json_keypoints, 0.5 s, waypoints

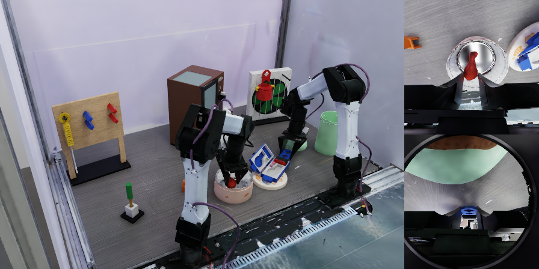R 264 -258 29, -14 25 -96, -88 -48 0, 38. L 194 53 64, 32 -5 -95, -20 -98 -1, 34. Camera -624 606 853, 75 -40 -52, -47 -88 0
{"right": {"points": [280.5, -288.3, 143.5, 289.6, -244.3, 28.5, 238.6, -272.2, 28.5]}, "left": {"points": [155.8, 59.7, 177.2, 188.4, 26.5, 63.3, 199.5, 79.7, 63.9]}}

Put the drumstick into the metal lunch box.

{"right": {"points": [280.4, -288.5, 143.6, 273.0, -253.5, 28.6, 255.4, -263.1, 28.5]}, "left": {"points": [157.5, 60.2, 149.9, 194.3, 43.0, 36.5, 198.3, 62.5, 36.6]}}
